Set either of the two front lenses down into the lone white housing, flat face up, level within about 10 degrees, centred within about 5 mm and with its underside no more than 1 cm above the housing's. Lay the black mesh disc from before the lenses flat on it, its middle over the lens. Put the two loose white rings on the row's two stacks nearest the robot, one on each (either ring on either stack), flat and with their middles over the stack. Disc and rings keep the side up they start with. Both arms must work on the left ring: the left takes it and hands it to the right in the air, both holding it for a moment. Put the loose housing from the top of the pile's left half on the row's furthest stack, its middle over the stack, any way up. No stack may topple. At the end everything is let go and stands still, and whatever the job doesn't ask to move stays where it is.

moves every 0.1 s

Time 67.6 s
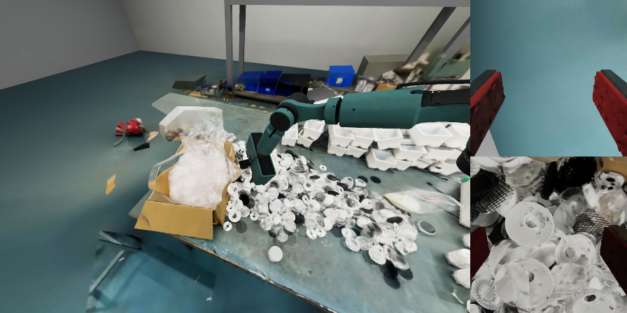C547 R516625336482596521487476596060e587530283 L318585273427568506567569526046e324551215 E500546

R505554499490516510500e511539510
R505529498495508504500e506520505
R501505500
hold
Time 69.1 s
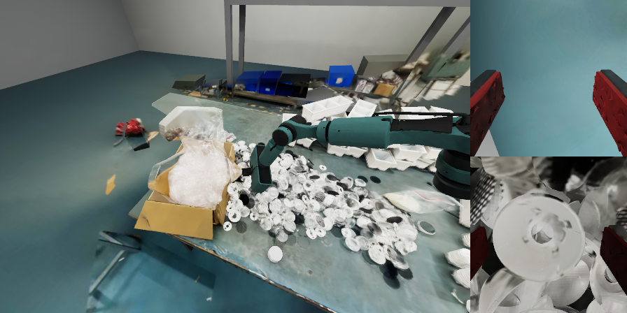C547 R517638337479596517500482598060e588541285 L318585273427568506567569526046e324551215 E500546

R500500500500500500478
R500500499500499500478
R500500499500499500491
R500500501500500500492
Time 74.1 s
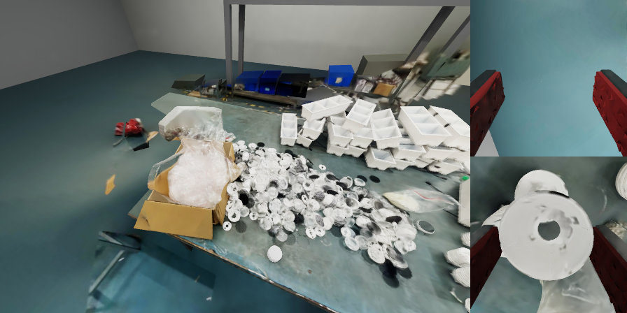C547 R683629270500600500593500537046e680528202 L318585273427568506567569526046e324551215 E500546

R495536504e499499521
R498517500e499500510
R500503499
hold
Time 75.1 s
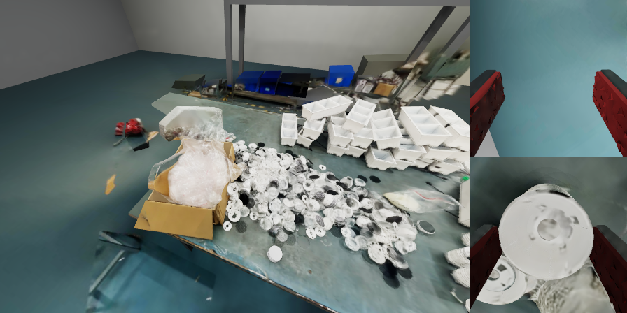C547 R682640271500600499593501537046e679528209 L318585273427568506567569526046e324551215 E500546

hold
hold
hold
hold
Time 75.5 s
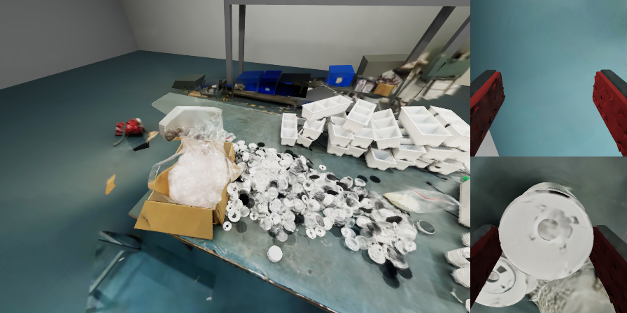C547 R681640271500600499593501537046e679528210 L318585273427568506567569526046e324551215 E500546

R500500500500500500514
R500499500500500500510
hold
hold
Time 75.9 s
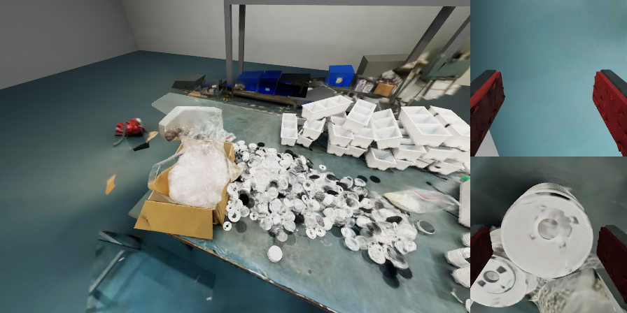C547 R681640271500600499593501537056e679528210 L318585273427568506567569526046e324551215 E500546

hold
hold
R497490501e500499495
R491468501e501498484
R488453500e501499476
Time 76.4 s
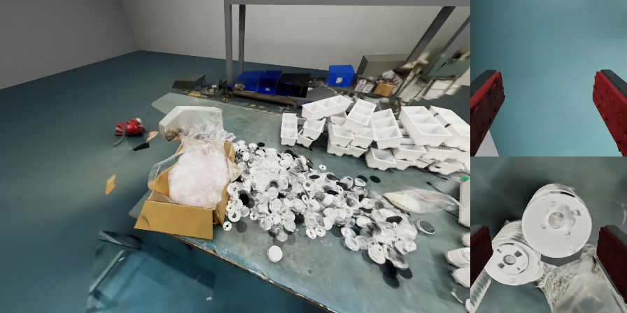C547 R679631271500600499593501537056e680528207 L318585273427568506567569526046e324551215 E500546

R492462498e501500481
R498484499e500500492
R499497500
hold
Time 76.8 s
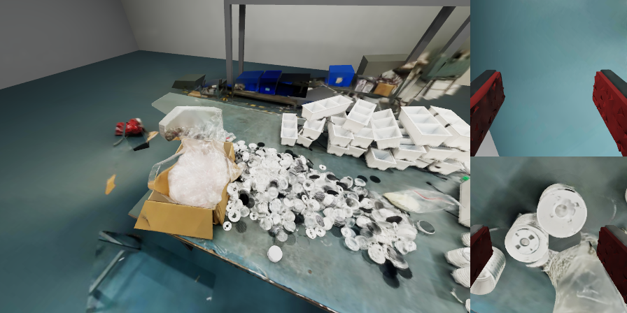C547 R678624271500600499593501537056e680528202 L318585273427568506567569526046e324551215 E500546

hold
hold
L500499501499501500500e500499500
L501497505497503500500e501494504
L502494510494505501500e502487508
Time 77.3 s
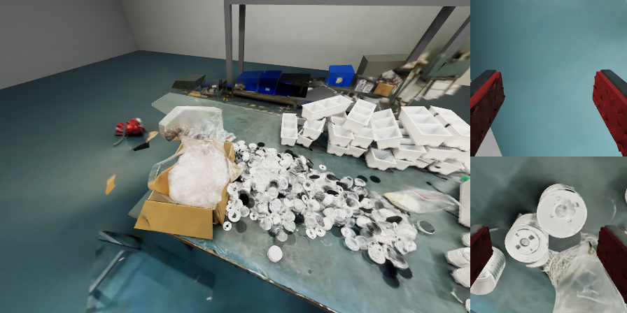C547 R678624271500600499593500537056e680528202 L319584275427568506568570521046e324548216 E500546

L504490515492508502500e504480513
L508488521489511502500e507475517
L512486526487513502500e511470523
L517487531485516502500e515468526
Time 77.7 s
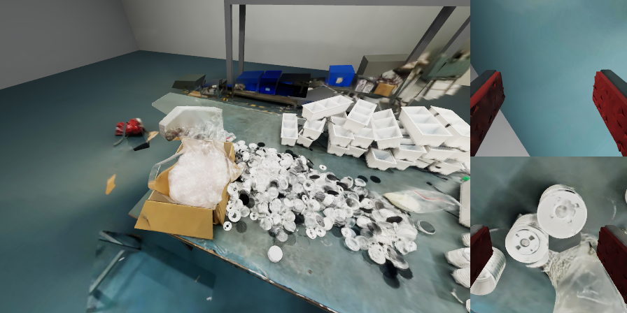C547 R678624271500600499593500537056e680528202 L323579285427568507568574496046e328537225 E500546

L524486537484518502500e520465531
L534487541484520501500e526464535
L544489544482523501500e532466538
L553494545481525500500e538469540
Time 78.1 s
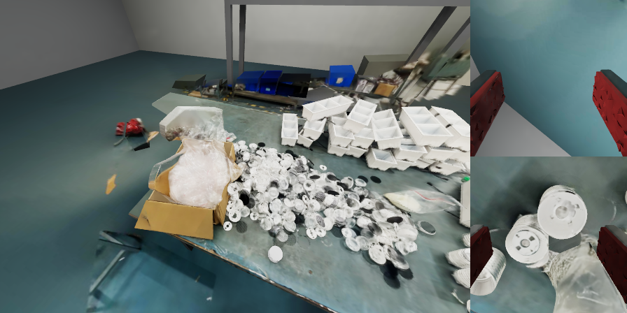C547 R678624271500600499593500537056e680528202 L338574303429570513559568456046e340523240 E500546

L565500545481526499500e544473541
L578504544482529498500e550477542
L588511539481531496500e554483540
L599517533481532496500e560488540
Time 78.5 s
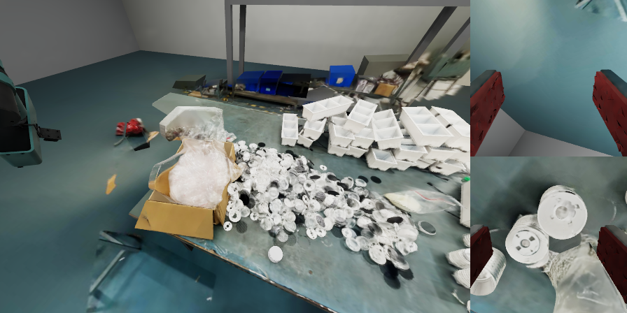C547 R678624271500600499593501537056e680528202 L373577321441578521532547418046e362514257 E500546

L607524524481532495500e563495537
L613530514481533494500e565501532
L618533503482534493500e566505527
L618535491483534491500e564509521
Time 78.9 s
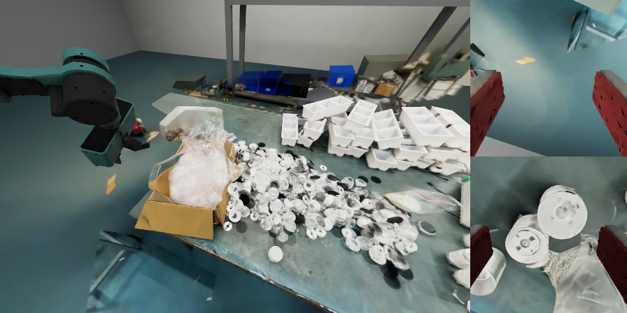C547 R678624271500600499593501537056e680528202 L422589326462590523488520403046e389514271 E500546

L614535479483532490500e560513516
L608534469484530491500e559516511
L602531462486528491500e556517507
L592528457487525491500e550517503
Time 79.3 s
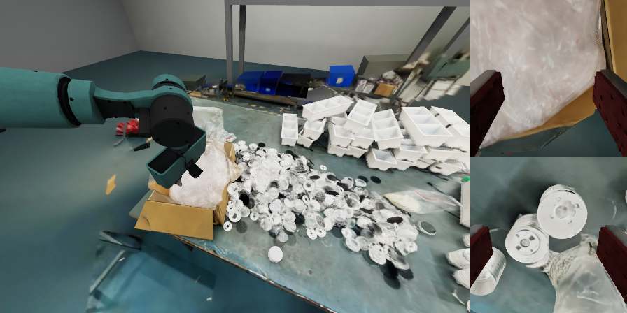C547 R678624271500600499593501537056e680528202 L468603313484598513448503415046e413520275 E500546

L578523457488522491500e542515500
L564518459490519492500e534513498
L550514464492514493500e527511497
L536510473494510495500e519509497
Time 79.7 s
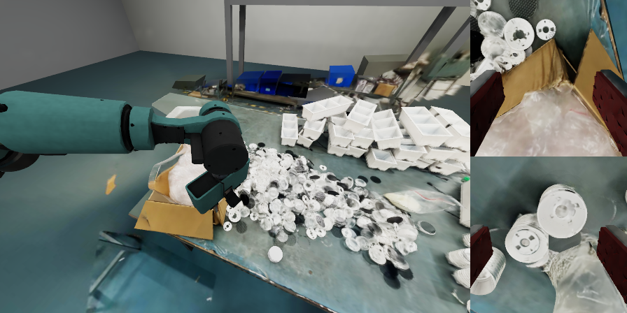C547 R678624271500600499593501537056e680528202 L494610297498600502428500431046e427526275 E500546

L520505485497506498500e512505498
L507502494e504502499
L501500498
L500500500
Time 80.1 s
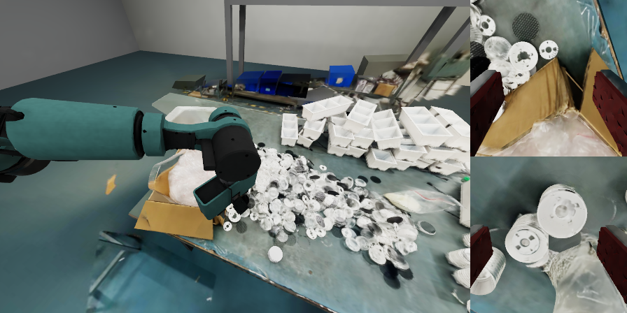C547 R678624271500600499593501537056e680528202 L498611294499600500425499434046e430527274 E500546

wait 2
L501510500500497500500e501502500
L501535500500489500500e506507501
L498562499500480500500e510513501
L493577496500475500500e513517501
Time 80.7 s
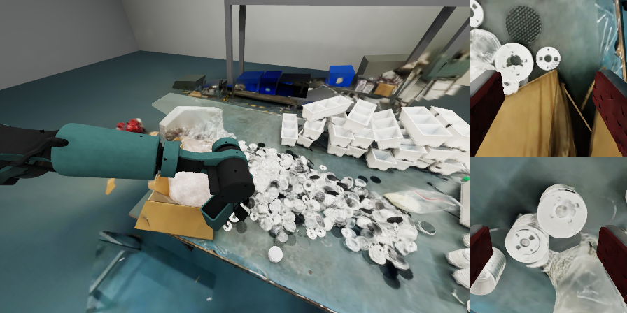C547 R678624271500600499593501537056e680528202 L498630295500600500442500418046e432531275 E500546

L487578495500474500500e514518501
L482566494500478500500e511516500
L488540496500487500500e507510500
L494515499500495501500e503505500
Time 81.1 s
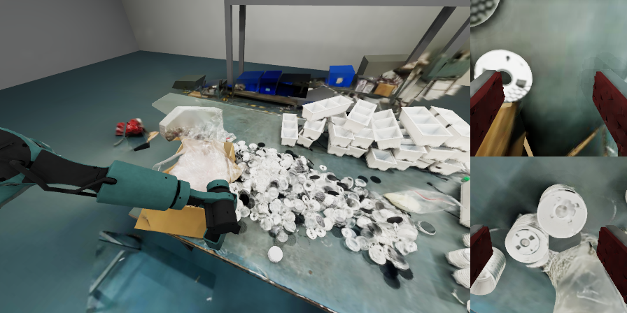C547 R678624271500600499593501537056e680528202 L492653292499600500466500406046e437537275 E500546

L499503500
hold
hold
hold
L500503500
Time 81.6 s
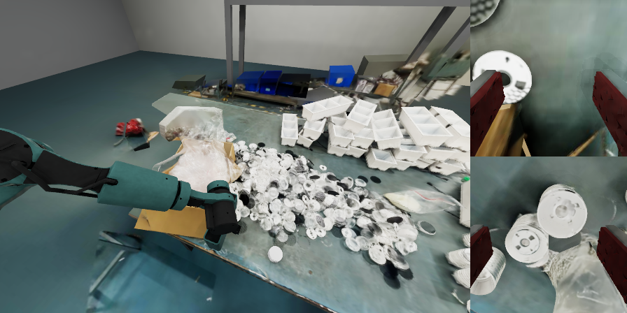C547 R678624271500600499593501537056e680528202 L492653292500600500466500406046e437537275 E500546

L500507501
L500507501
L500505500
L500503501
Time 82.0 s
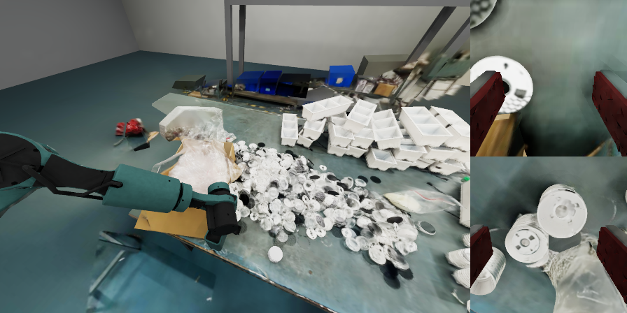C547 R678624271500600499593500537056e680528202 L493655292500600500466500406046e437539275 E500546

L500502499
L500501496
L500501493
L499500494
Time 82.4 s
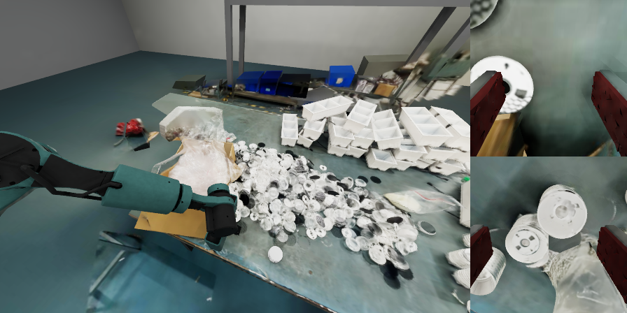C547 R678624271500600499593500537056e680528202 L493655292500600501467501406045e438538275 E500546

L500500494
L500500495
L499501495
L499501495
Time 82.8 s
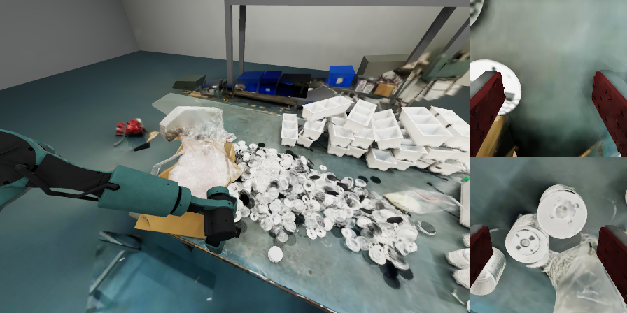C547 R678624271500600499593500537056e680528202 L493655290500600501467501406046e438537274 E500546

L500500497
L500500497
L500501496
L500501497
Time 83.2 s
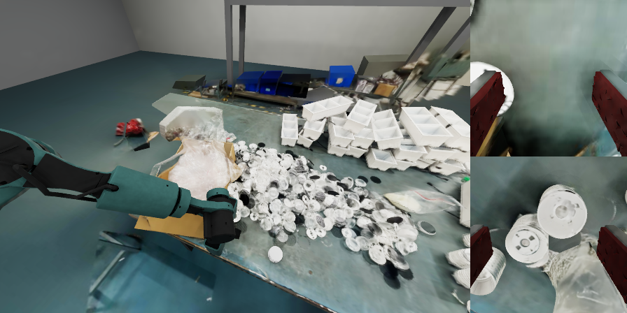C547 R678624271500600499593500537056e680528202 L493655289500600501467501406046e438537274 E500546

L500501497
L499500497
L499500496
L500501496
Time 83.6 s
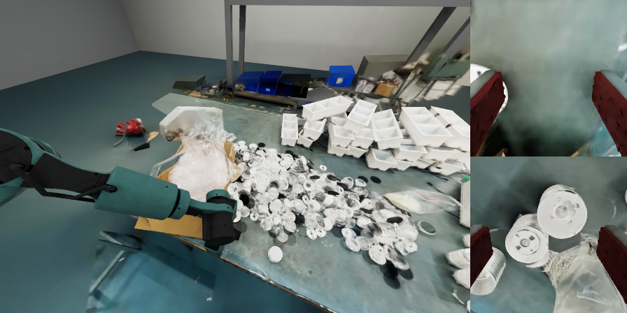C547 R678624271500600499593500537056e680528202 L492655288500600501467501406046e438536274 E500546

L500501497
L500500497
L500500496
L500501496
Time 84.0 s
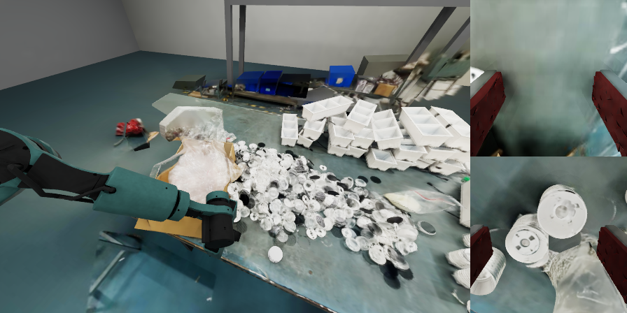C547 R678624271500600499593500537056e680528202 L492655288500600501467501406046e438536274 E500546

L500501497
hold
hold
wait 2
L499500499e498500501
